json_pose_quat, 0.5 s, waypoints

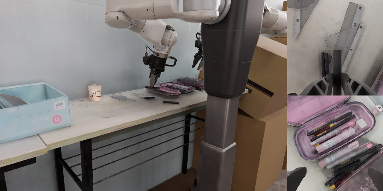R 281 -283 142, 28 37 -89, 80 -60 0, 82. L 336 46 67, 24 6 -97, 42 -91 4, 10. Camera -405 869 315, 68 -69 -26, -71 -70 1
{"right": {"position": [0.281, -0.283, 0.142], "rotation": [0.106, -0.870, -0.432, -0.213], "gripper": 0.082}, "left": {"position": [0.336, 0.046, 0.067], "rotation": [0.005, -0.969, -0.215, -0.125], "gripper": 0.010}}

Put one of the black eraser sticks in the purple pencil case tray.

{"left": {"position": [0.321, -0.138, 0.073], "rotation": [-0.121, -0.985, 0.011, -0.123], "gripper": 0.004}}
